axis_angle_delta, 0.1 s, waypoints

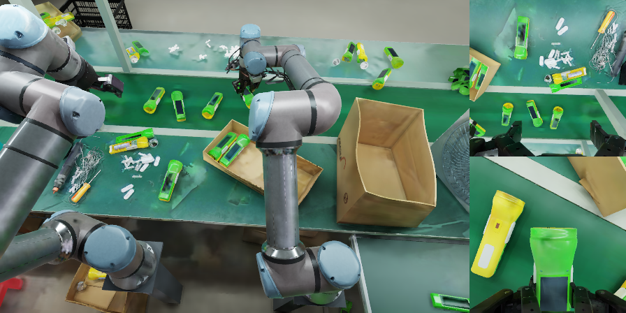R 755 -36 98, 0 1 -100, -45 89 0, 40. L 372 370 420, 46 1 -89, -3 100 0, 88. Camera -176 -35 936, 57 3 -82, 7 -100 1

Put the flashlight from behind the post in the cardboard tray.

right position: -6.7 -0.4 2.8; rotation: 0.18 -0.10 -0.98 14.8; gripper: 0.0
